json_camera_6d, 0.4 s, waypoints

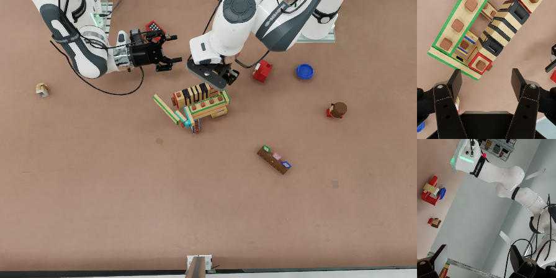R -104 -325 997, 99 -16 -3, -13 -67 -73, 84. L 13 -204 908, -15 19 97, -84 -54 -2, 66. Camera 1050, 2 -32 -95
{"right": {"position": [-0.104, -0.325, 0.997], "rotation": [-0.098, -0.722, 0.685, -0.131, -0.673, -0.728], "gripper": 0.084}, "left": {"position": [0.013, -0.204, 0.908], "rotation": [-0.516, 0.823, -0.237, -0.844, -0.536, -0.024], "gripper": 0.066}}

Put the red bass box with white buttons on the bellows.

{"right": {"position": [-0.104, -0.385, 1.007], "rotation": [-0.267, -0.521, 0.811, -0.275, -0.765, -0.582], "gripper": 0.083}, "left": {"position": [0.015, -0.198, 0.900], "rotation": [-0.228, 0.952, -0.204, -0.952, -0.263, -0.159], "gripper": 0.065}}
